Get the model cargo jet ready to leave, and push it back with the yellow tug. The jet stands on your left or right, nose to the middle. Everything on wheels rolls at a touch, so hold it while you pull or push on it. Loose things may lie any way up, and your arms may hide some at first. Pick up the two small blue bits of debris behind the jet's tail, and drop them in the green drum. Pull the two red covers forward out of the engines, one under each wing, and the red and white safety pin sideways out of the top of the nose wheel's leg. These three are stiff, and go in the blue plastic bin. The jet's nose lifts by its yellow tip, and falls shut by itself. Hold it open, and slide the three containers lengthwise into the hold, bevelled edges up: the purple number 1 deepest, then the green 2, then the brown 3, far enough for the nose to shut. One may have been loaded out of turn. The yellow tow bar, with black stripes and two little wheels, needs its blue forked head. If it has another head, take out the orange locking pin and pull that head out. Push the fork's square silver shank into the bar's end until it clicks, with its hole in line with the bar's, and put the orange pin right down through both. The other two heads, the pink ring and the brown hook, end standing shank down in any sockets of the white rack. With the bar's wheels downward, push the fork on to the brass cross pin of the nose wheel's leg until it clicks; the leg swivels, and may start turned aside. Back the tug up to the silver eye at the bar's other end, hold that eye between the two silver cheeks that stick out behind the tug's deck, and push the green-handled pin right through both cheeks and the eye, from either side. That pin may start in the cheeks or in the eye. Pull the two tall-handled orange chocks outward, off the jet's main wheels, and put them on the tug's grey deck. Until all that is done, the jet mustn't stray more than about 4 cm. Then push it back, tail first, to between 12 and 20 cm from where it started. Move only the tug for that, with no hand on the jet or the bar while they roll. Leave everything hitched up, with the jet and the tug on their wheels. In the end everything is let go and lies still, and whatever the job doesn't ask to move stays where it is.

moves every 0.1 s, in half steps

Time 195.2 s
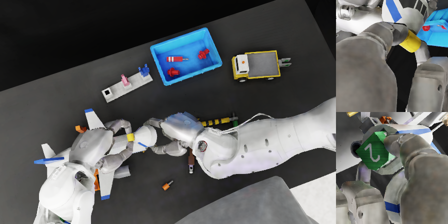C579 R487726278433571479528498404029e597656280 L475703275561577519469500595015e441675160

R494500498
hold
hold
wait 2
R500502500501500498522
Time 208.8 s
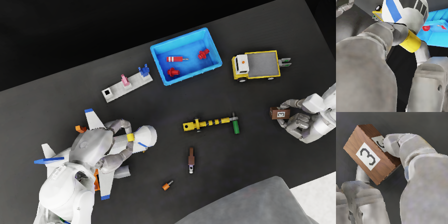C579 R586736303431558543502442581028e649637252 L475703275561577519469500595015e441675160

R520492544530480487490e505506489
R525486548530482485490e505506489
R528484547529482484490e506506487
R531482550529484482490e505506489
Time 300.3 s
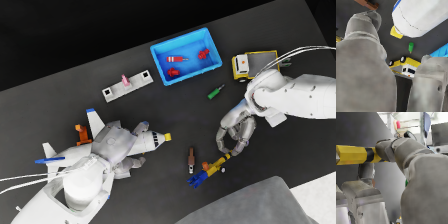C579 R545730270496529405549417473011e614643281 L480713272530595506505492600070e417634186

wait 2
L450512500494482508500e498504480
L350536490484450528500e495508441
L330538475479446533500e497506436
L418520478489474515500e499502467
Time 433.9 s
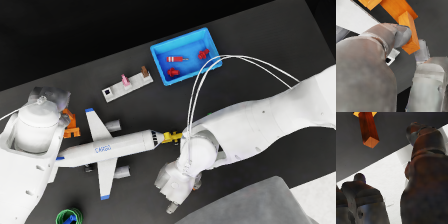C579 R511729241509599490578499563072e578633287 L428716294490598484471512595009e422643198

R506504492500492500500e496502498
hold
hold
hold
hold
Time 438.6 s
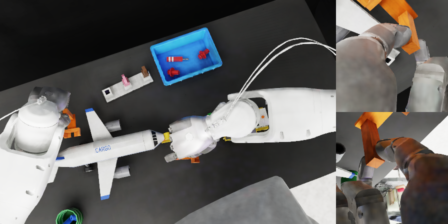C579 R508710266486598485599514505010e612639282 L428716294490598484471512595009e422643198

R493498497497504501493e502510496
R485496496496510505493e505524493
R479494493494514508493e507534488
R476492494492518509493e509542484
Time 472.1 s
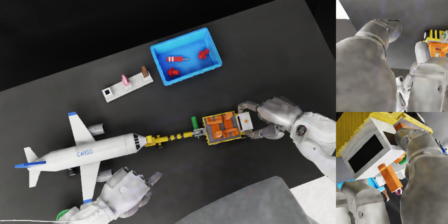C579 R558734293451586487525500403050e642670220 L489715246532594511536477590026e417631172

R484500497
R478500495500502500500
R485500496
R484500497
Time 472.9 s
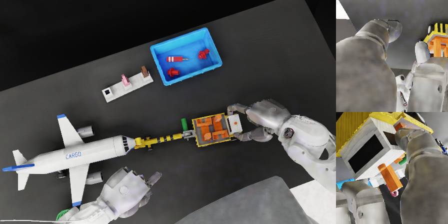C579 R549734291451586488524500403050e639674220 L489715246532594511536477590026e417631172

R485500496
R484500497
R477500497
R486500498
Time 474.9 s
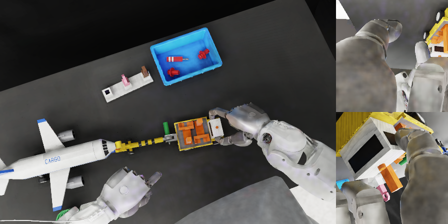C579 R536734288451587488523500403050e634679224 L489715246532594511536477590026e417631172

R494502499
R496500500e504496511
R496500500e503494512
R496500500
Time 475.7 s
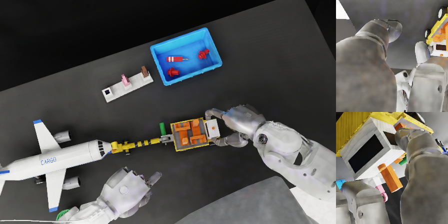C579 R534734287451587488523500403050e633679225 L489715246532594511536477590026e417631172

hold
hold
hold
R502500501500502500527
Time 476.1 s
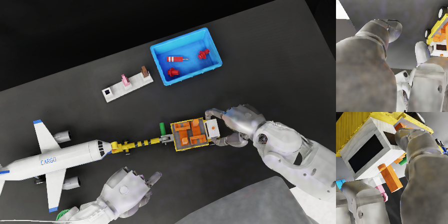C579 R534734288452587488523500403055e633679225 L489715246532594511536477590026e417631172

R502500501500502500527
R501500498500500500513
hold
hold
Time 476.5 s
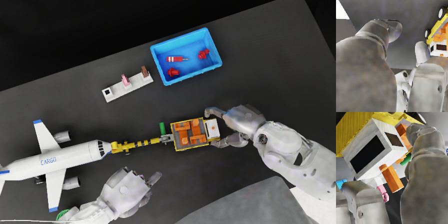C579 R534735288452587489523500403071e633679225 L489715246532594511536477590026e417631172

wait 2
R502488501
R506476502
R508476501
R507476499
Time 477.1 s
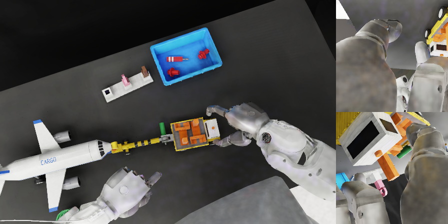C579 R535730288451587489523500403071e635677225 L489715246532594511536477590026e417631172

R506476501
R508476501
R506482501
R504482500
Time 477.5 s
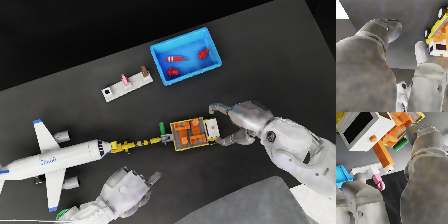C579 R536725288451587489523500403071e637676226 L489715246532594511536477590026e417631172

R506476501
R504486500
hold
hold
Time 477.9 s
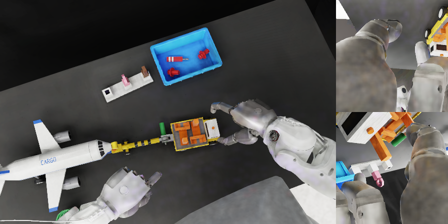C579 R537722288451587489522500403071e638675226 L489715246532594511536477590026e417631172

hold
hold
hold
hold
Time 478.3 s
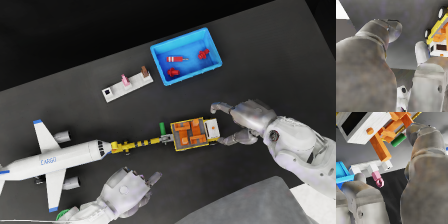C579 R537722288452587489523500403071e638675226 L489715246532594511536477590026e417631172

hold
hold
hold
hold
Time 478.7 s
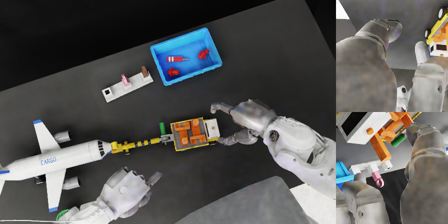C579 R537722288452587489523500403071e638675226 L489715246532594511536477590026e417631172

hold
hold
hold
hold
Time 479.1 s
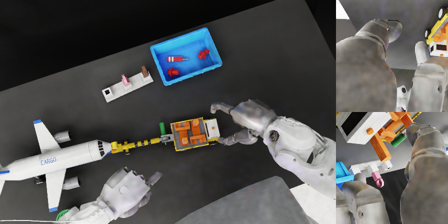C579 R537722288452587489523500403071e638675226 L489715246532594511536477590026e417631172

done
